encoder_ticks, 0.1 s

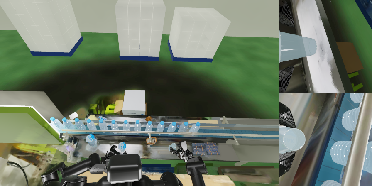R joints 33 -37 -26 -119 -26 42 27, 372 -413 56, 66 24 -71, 34 -94 0, 53. L joints -23 56 -63 -130 -111 -30 -44, 369 70 56, 62 -35 -70, 50 87 1, 84. Camera -53 -54 1270, 67 -4 -74, -4 -100 2
2426,1623,1757,689,1753,2523,2361,53,1781,2684,1329,572,783,1703,1548,84

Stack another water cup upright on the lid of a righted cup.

2431,1626,1737,667,1737,2547,2365,35,1809,2722,1347,540,862,1733,1529,85
